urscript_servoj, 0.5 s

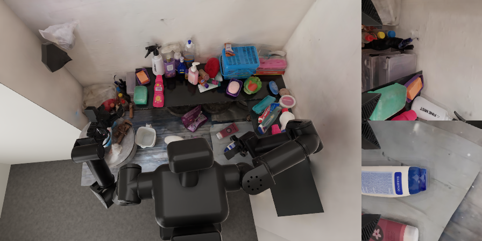R joints -117 -67 179 -136 6 43 17, 223 -357 67, 18 -5 -98, 88 46 14, 99. L joints 3 24 42 -140 47 79 -12, 465 377 369, 88 -20 -44, -14 -98 16, 103. Camera -34 20 1391, 34 -1 -94, -8 -100 -2
servoj([-2.0412, -1.1710, 3.1179, -2.3765, 0.1083, 0.7429, 0.3043]) # right
rq_move(11) # right
servoj([0.0483, 0.4272, 0.7344, -2.4385, 0.8168, 1.3824, -0.2163]) # left
rq_move(0) # left

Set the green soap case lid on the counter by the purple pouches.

rq_move(12) # right
servoj([-0.1251, 0.4107, 0.4943, -2.3514, 1.0713, 1.4226, 0.2720]) # left
